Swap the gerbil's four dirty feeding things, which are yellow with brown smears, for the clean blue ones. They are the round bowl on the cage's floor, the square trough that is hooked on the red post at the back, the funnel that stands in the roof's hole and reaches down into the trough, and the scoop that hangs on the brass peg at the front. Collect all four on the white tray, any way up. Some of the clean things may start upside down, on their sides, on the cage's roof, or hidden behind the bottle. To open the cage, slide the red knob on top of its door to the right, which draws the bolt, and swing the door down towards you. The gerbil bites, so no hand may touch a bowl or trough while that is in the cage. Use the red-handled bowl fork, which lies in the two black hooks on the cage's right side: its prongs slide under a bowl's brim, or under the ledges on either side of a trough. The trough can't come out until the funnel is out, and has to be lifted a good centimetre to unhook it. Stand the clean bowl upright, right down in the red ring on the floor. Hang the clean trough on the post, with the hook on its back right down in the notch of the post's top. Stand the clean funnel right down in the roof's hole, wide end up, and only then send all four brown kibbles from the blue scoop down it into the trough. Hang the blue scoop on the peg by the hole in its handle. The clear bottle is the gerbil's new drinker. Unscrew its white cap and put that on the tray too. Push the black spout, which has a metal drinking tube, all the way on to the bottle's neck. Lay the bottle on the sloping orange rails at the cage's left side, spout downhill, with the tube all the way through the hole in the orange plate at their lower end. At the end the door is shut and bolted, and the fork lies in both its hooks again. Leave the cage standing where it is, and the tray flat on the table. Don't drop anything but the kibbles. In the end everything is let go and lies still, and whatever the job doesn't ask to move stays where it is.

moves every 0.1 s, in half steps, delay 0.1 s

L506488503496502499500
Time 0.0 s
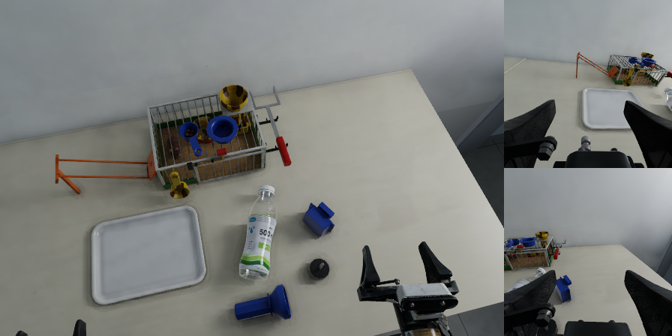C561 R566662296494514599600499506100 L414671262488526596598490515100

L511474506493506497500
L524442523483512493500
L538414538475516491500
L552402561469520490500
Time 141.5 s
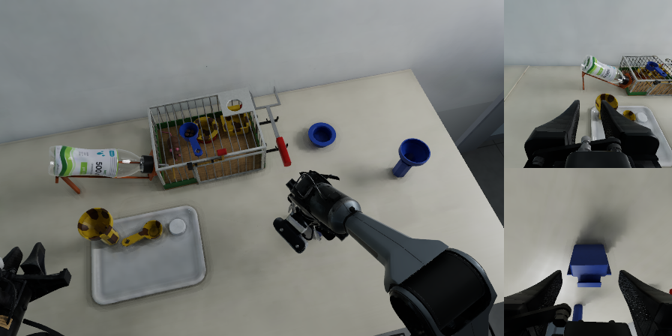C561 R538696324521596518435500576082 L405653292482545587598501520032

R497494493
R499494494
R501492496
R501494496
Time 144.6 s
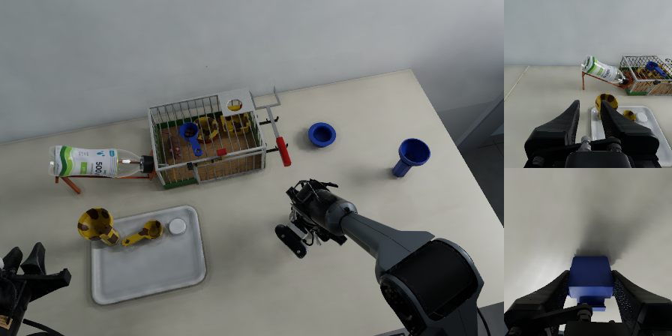C561 R539705323519597517433500574060 L405653292482545587598501520032

R502504500
R502504500
R500504500
R500504500
R500504500
R500504500
R500504500
R500504500
R500504500
R500504500
R500504500
R500504500
R500504500
R500492498 L506498503502504502500
R500480498 L511496506505508505500
R492458498501508504490 L527492509512516512507
R484436499504516509490 L541490512519522516507
R467436500507528516490 L555494509523526521512
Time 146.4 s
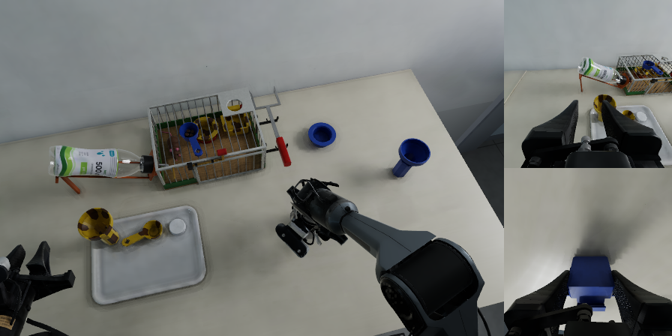C561 R539704324520597517434500575060 L408653293485542589599504514037

R455442500510536522490 L564498504524530523510
R448454496510540524490 L574506496524532525516
R442460493507542526490 L580512489524532525512
R454464493506530520490 L553508490517520518505
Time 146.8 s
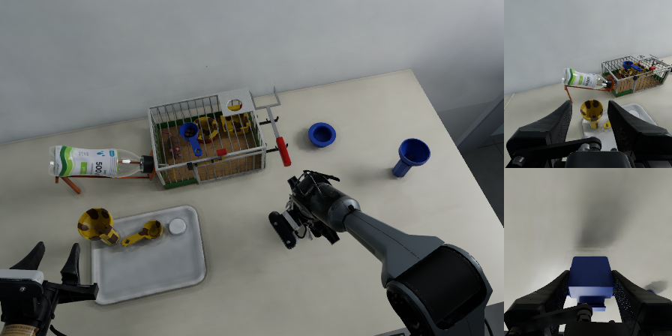C561 R535699325515597518450492586060 L419654293498530595599517496056

R454464493506530522490 L551506489517518518512
R451462493506534523490 L561506487519520518512
R458462496504526519490 L549504491515516515507
R452460495504528521490 L550502493515516519512
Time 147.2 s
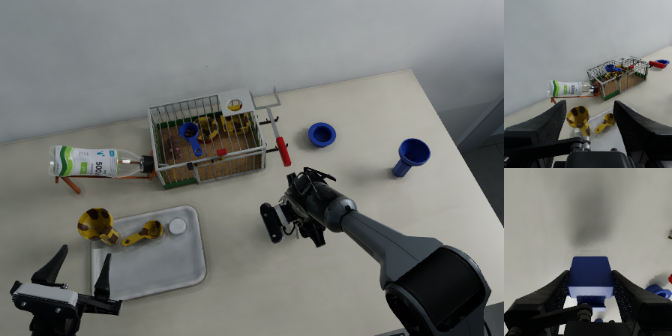C561 R530697324509598518468486594060 L430655291510521597595528484069

R447458492506532523490 L562502498514518523511
R443458489505538527490 L577508501515522529514
R439456488503540529490 L578516505512520533510
R451460491502530523490 L554514506508512524505
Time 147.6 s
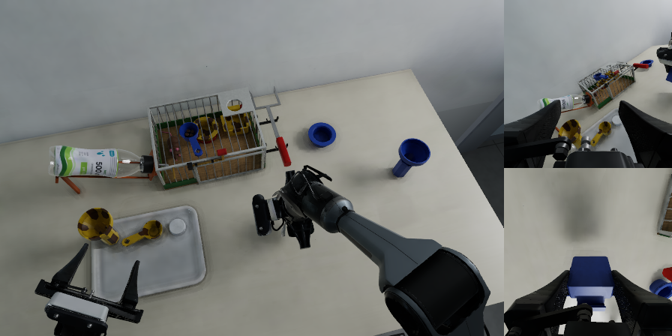C561 R524695324504598518487482598060 L442655291521513597587543476087

R451458491502530523490 L556518505505512525506
R445456489501532525490 L566524507505514527506
R453458489502526521490 L552516506504510521500
R451456489500528522490 L537508507503506515500
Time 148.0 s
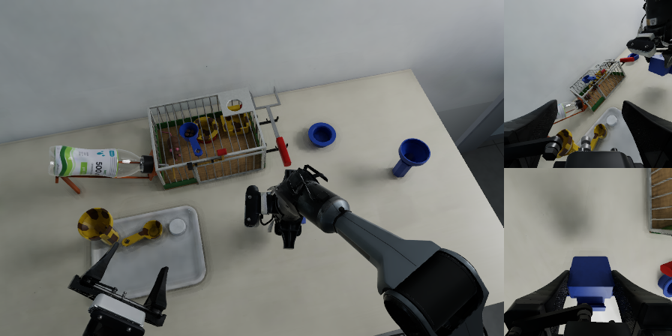C561 R518693323497598519509482598060 L453660291528516595575558468095

R446454486499532526490 L528506505502504509500
R440450484498538530490 L519506506501502506500
R436448482496540530490 L509504506
R434444483496542532490 L503500505
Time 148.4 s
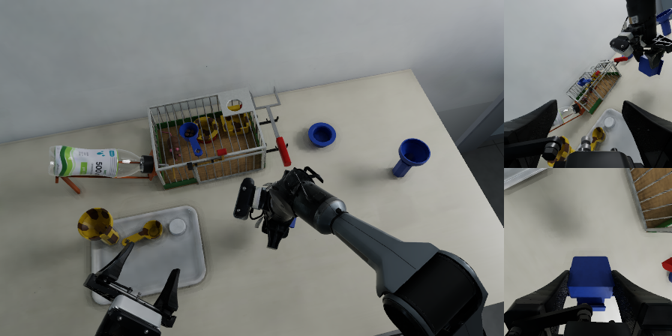C561 R513691322492598518527485595060 L456661291530516594571562467095

R434444483496542532490 L501500504
R437444480494540531490 L501500504
R437442478492540533490 L501498506
R435440477492540533490 L501498504
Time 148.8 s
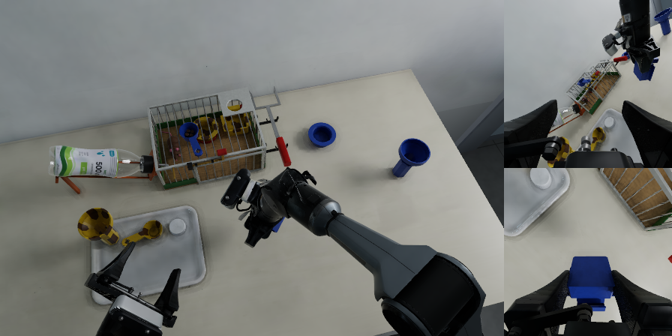C561 R505688321484597518551493585060 L457661291530516594571562467095

R435440477490538533490
R435438475490538533490
R438436474488538532490
R438436472486538532490
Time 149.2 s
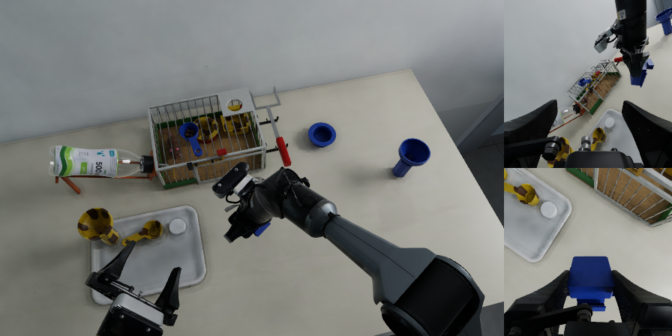C561 R498684319476595517571505571060 L457660292529516594571562467095

R438434472486536532490
R439434468484536532490
R439434466483536533490
R440432464481536533490
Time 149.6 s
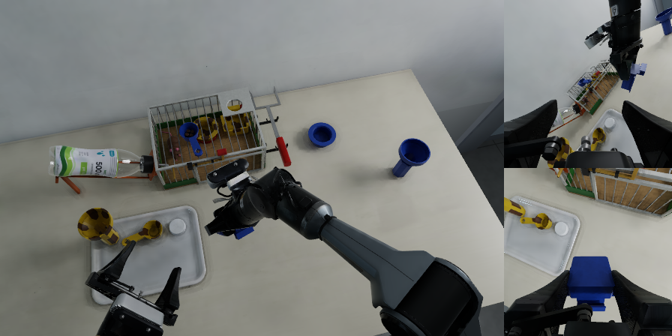C561 R490680317468593516583520551060 L457660292529516594571562467095

R439430466481534533490
R439428466481534533490
R442426464479534533490
R442426462478532532490
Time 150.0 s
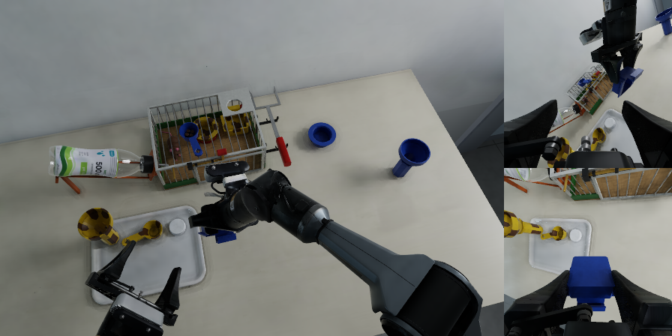C561 R484676313460590514589535528060 L457660292529516594571562467095

R442424462478532532490
R444424461476530532490
R445422459476530530490
R447422457476528530490
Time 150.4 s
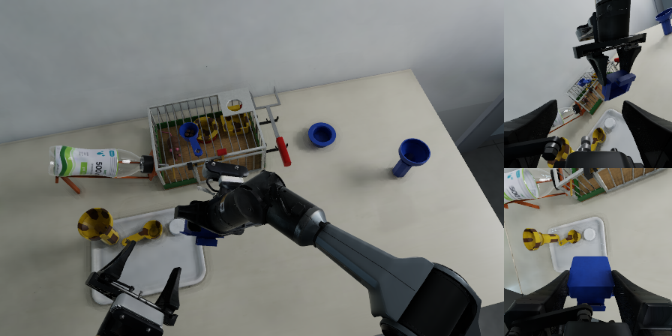C561 R477671310452587511588548503060 L457660292529516594571562467095

R453426458476526528490
R460432462481518525490
R466434465486514522490
R470436468488510520490
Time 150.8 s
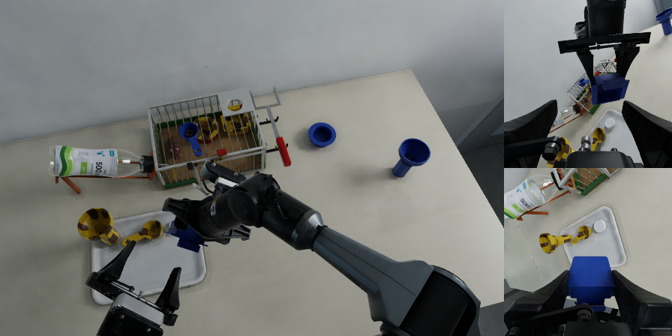C561 R471666306446584509582555483060 L457660292529516594571562467095

R471438470490508519490
R473440470492506519490
R475442471493506517490
R475442471493506517490
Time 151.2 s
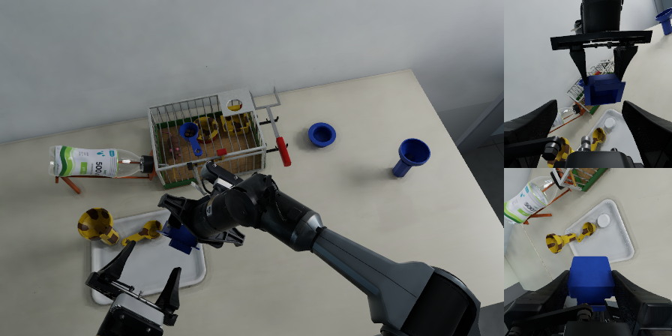C561 R469664304443582508578557473060 L457660292529516594571562467095

R475442471493506517490
R479444474495502515490
R482448476499498514490
R486450479502496513490
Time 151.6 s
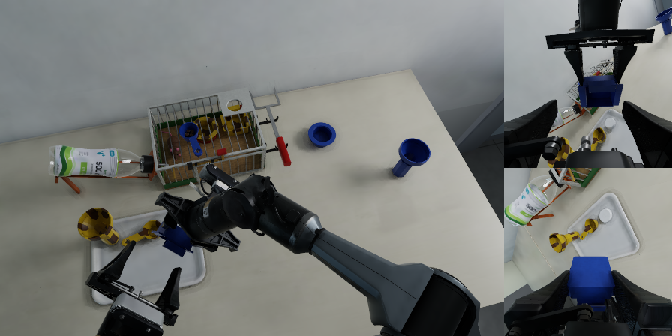C561 R467663303441581507575557466060 L457660292529516594571562467095

R488452479502496511490
R488452479502496511490
R488454479502494511490
R491462482502496509490
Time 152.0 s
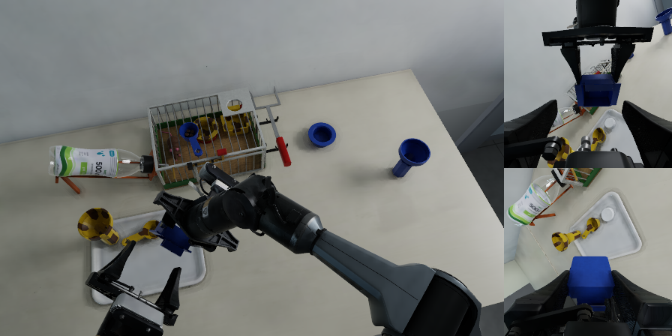C561 R466659302439579507573560466060 L457660292529516594571562467095

R494478487501496504490
R500492492
hold
hold
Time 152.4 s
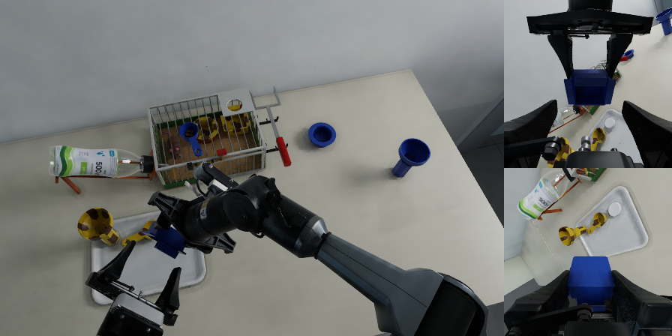C561 R465656301437577507572561468060 L457660292529516594571562467095

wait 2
L501502504
L502504511
L506504523501500496500
L508504530
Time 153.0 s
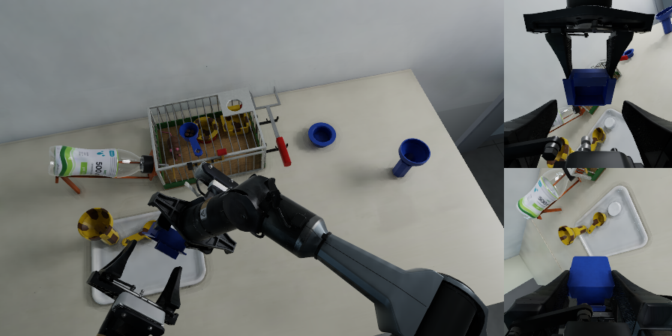C561 R465656300437578507572561468060 L457661293529517594571562467095

L509502526
L508502522
L506502520
L506502520501500496500
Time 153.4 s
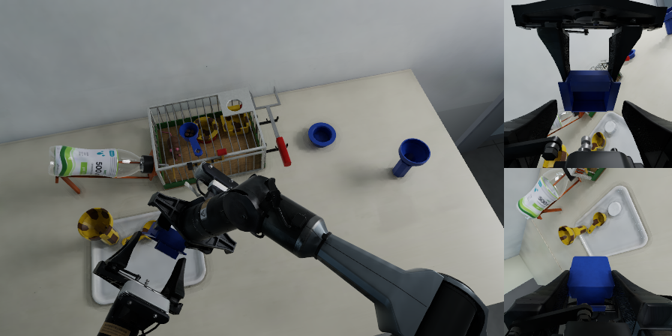C561 R465656300437578507572561468060 L458662297529516594572561467095

L506500520
L505500517
L503500515
L503500515
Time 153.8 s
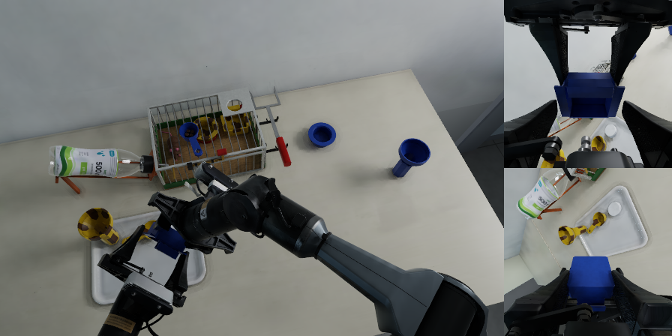C561 R465656300437578507572561468060 L459663300529516594572561467095

L502500511
L501500504
L500500502500500498468
L500498502500498498468
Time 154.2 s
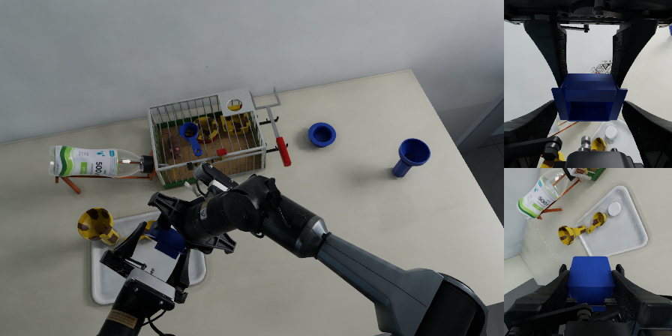C561 R465656300437578507572561468060 L460663301529516594572561467088

L500500500500500498482
L500500500500500498487
L500500500500500498487
L500500500498500498487
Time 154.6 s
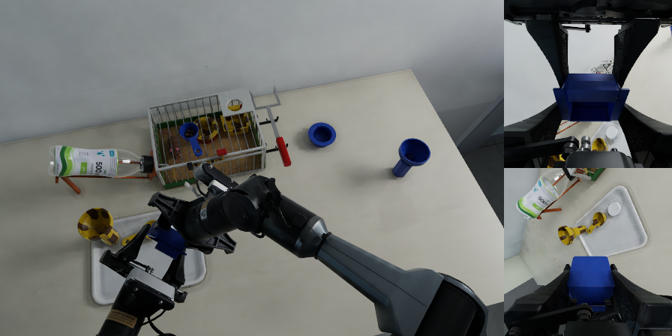C561 R465656300437578506572561468060 L459663301529515594573561468077

hold
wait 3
R500500500500500500516
R500500500500500500516
R500500500500500500511
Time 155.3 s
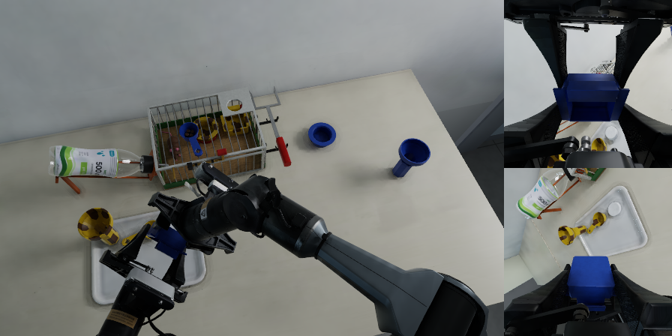C561 R465656300437578507572561468069 L460663301529516594574559468077

hold
hold
hold
R506492499
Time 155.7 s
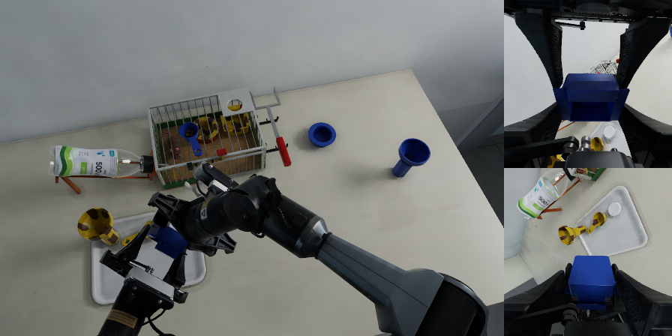C561 R465656300437578507572561468074 L460663301529516594574559467077

R515484497
R535464497
R553448500502502498500
R548456503
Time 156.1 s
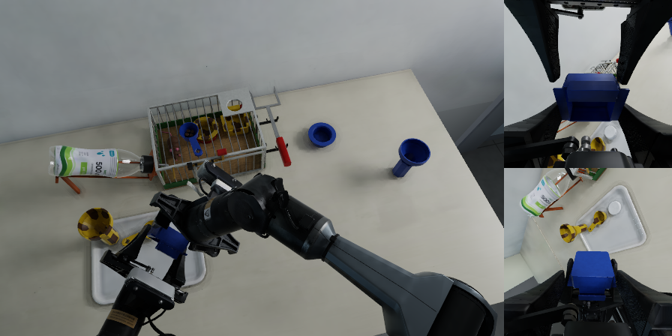C561 R468652299437577506572562469074 L460663301529516594573560467077

R554472525513504498500
R564490547521504496500
R567500556526504493500
R572506561532504492500
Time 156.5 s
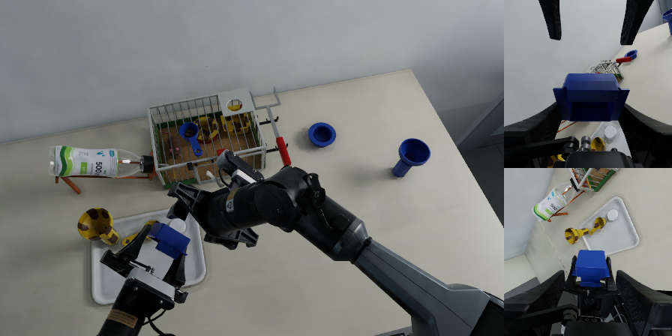C561 R476646302436576512571564471074 L460663301529516594573560467077

R574508561536504491500
R570510558534504490500
R573510557535504488500 L498502502498498498490
R577510555537504487500 L495506503495498495490
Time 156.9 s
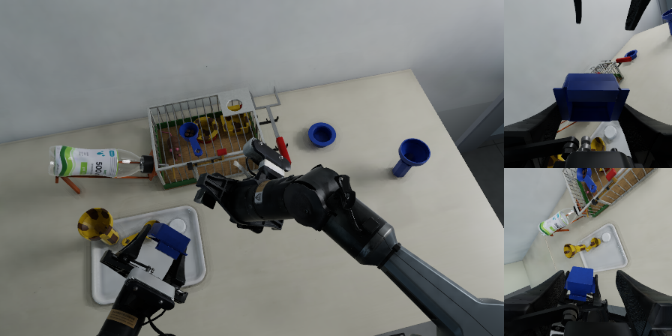C561 R487646310439575526573566481074 L460663301529516594573560467077

R572508548533504486500 L495508503493496493490
R576508547536502484500 L489518504486494487490
R581508546536502482500 L485528505479492480490
R572508540532502484500 L482530507477490479490
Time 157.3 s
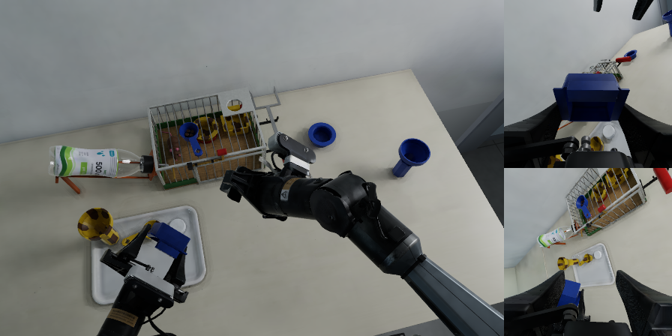C561 R498647317443572540576564492074 L459664302529518594575556466077

R576508537534502482500 L482532507476488477490
R583508536537502479500 L482532507474488475490
R572508530530502481500 L481530504476488477490
R576508529531502477500 L479532504474486475490
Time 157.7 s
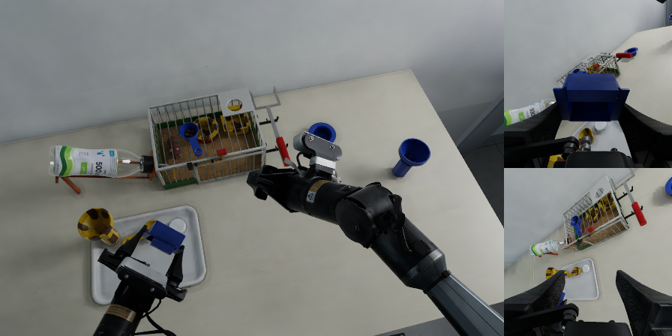C561 R510648322449568552581559502074 L457669302526526593583543464077

R583508526533502476500 L479532504473486472490
R569508521528502479500 L483526503478488475490
R574508518529500475500 L481526503476486475490
R581508515532500471500 L482526501475484473490
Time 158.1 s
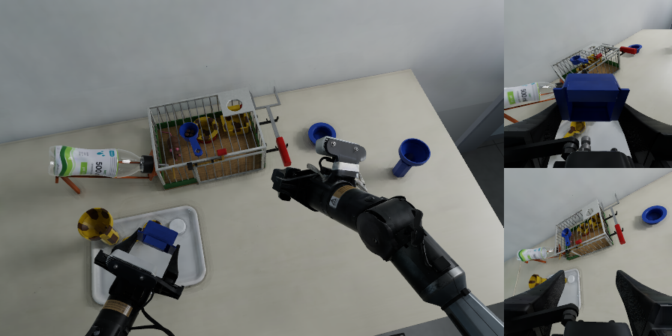C561 R521648324456564563586550509074 L454673303523535591590527466077

R567508513527500475500 L484520501480486478490
R570508509528500473500 L482520499478484475490
R578508507530502469500 L480522500477480471490
R587512502534502462500 L476524497472478466490
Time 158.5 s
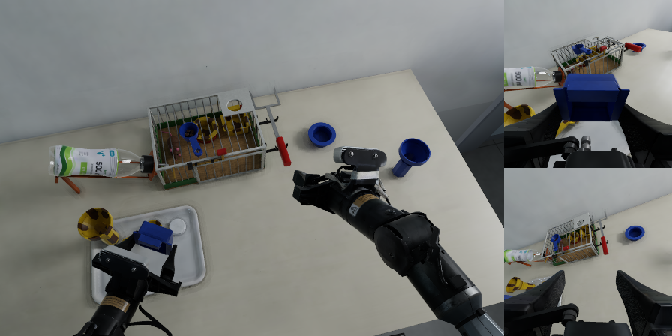C561 R532649325464559572592537516074 L452676303522542588595513471077

R590512499535502458500 L476526497470474464490
R584512496533500457500 L476526495470474464490
R579512493530500459500 L477524494472474464490
R558510493522500468500 L475524491472472464490
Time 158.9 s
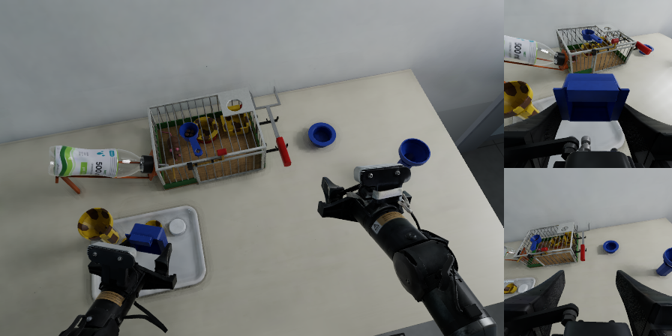C561 R546651324476552582597514520074 L449680302519552583598492483077

R542506496517500475500 L477522492472472464490
R522504500509500483500 L478522490472472466490
R514502503506500491500 L480520488472472466490
R508502502503500494500 L480522486472470466490
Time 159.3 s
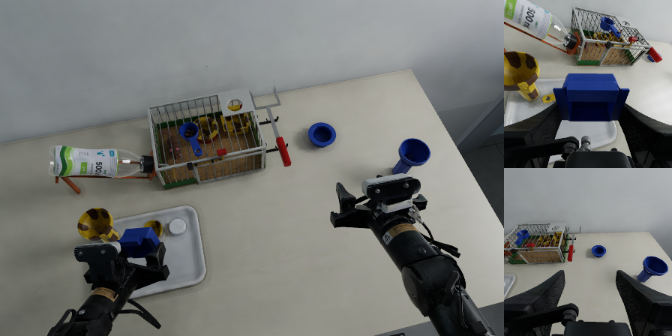C561 R551652323481547586598501521074 L445683301517560578596473500077

R508502502 L481522484472470466490
R506504501 L479522482472468466490
R506504503 L481520482472468466490
R504504503 L481522480471468468490
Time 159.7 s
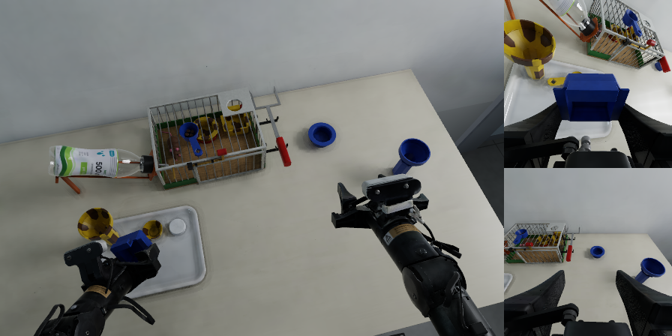C561 R552652323481547586598499521074 L443686298515569571589459520077

L484522479469468470490
L484522475469466470490
L485524473469466472490
L483526470468468474490
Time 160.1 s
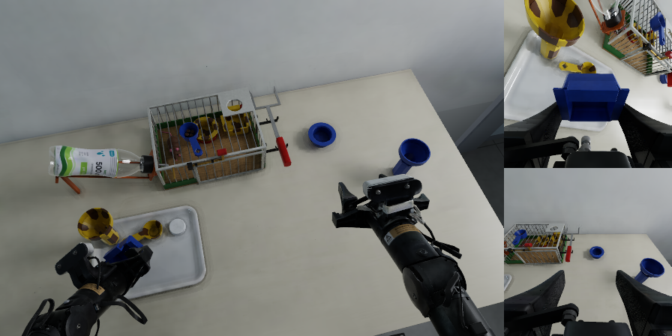C561 R552652323482546587598499521075 L440688295515576563575450543077

L484526468470468476490
L486526467468468476490
L489528463466466475490
L489530461466466477490
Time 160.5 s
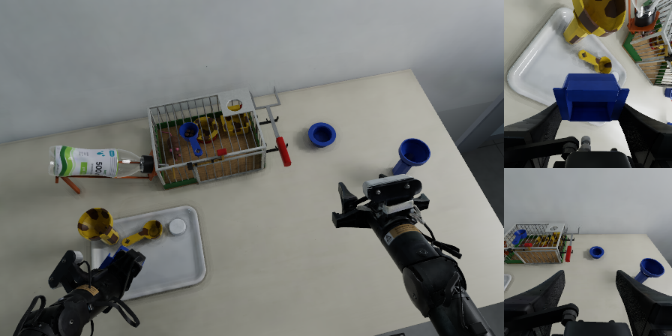C561 R552652323482546587598499521075 L438691291515583553559449563077

L489532459466466477490
L488534455463466479490
L491536453463466479490
L493536450461466480490
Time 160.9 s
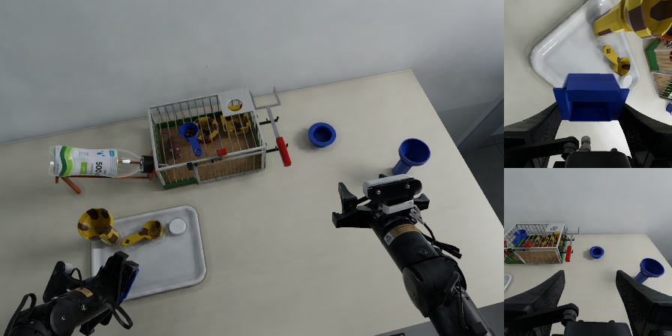C561 R552652323482546587598499521075 L436694285516589542540455580077

L494536448461466480490
L496536444459466482490
L496536444459466482490
L499534441458466484490
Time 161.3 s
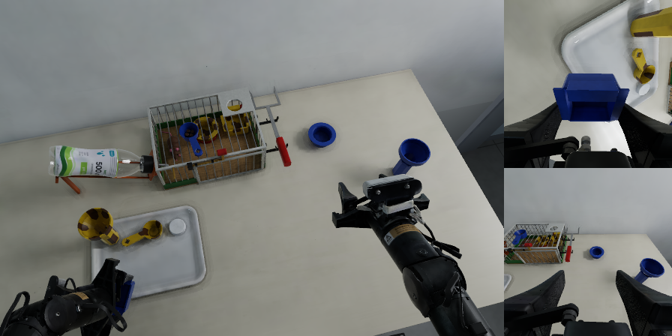C561 R552652323482546587598499521075 L434698278519594527519469593077

L501532443460470484490
L503526452468476488490
L502524456471482490490
L504522458473482491490
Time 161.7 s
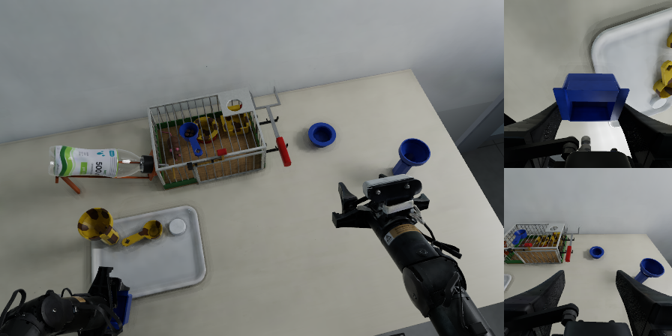C561 R552652323482546587598499521075 L434700274521596518506481598077

L504520458473484491490
L506520458475486491490
L506520458477488494490
L508518461477488494490
